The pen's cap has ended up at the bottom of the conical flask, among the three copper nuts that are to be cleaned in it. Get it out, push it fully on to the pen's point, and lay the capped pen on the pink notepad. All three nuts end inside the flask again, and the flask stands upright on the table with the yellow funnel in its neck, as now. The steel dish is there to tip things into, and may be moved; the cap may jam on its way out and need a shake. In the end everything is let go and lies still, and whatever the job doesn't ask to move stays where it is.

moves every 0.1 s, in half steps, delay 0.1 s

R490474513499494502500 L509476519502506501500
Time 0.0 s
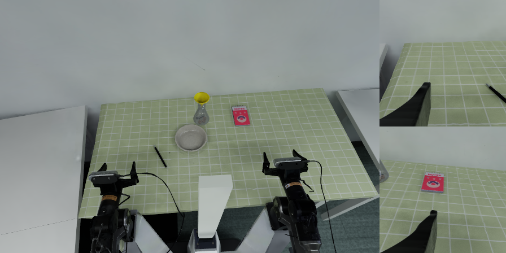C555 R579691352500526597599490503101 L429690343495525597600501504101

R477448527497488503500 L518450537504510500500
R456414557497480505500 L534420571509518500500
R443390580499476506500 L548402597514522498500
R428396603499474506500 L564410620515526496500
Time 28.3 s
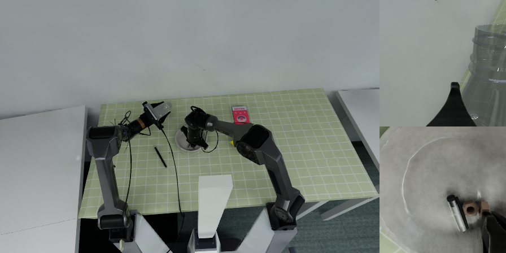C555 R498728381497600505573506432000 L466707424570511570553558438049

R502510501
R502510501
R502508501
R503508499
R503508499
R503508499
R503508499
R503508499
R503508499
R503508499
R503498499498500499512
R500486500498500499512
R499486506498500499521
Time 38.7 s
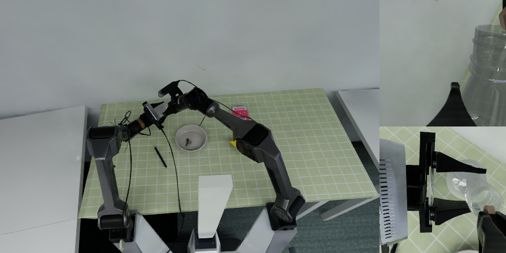C555 R473694412455577546572500570007 L466707424570511570553558438049

R489466506507500508500
R488468503506500507500
R490472502504500506500
R491480500
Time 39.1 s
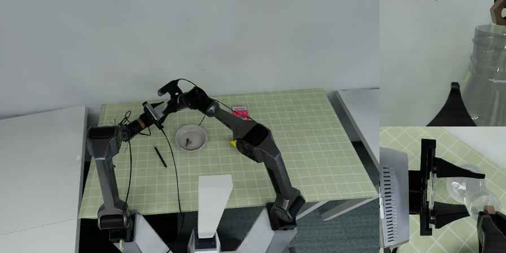C555 R472692413454575547572500570007 L466707424570511570553558438049

R495490497
R499496497
hold
hold
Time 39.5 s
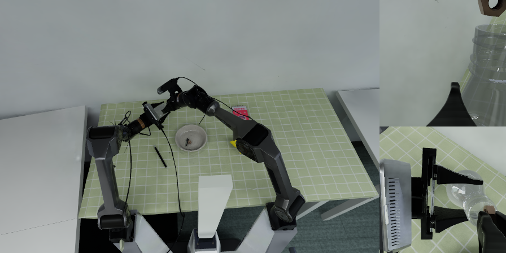C555 R472690413453574548572500570007 L466707424570511570553558438049

R501506498
R500514500
R500514500
R501512498
R501510498500500500514
R501508498500500500510
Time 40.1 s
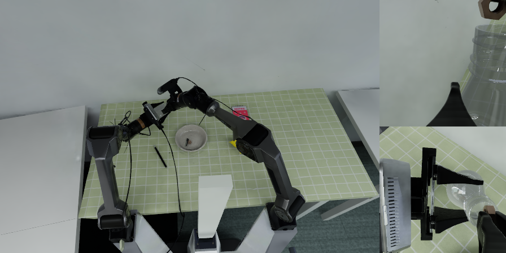C555 R471691414453574549572500570012 L466707424570511570553558438049

R503506499
R503504499
R501504498
hold
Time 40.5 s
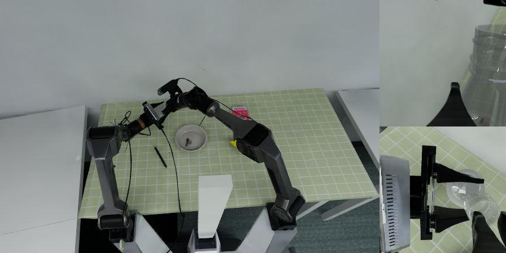C555 R472691413453574549572500570017 L466707424570511570553558438049

R516486485499498497500
R529468470497496492500
R549510452493482472505
R562564436486470454505
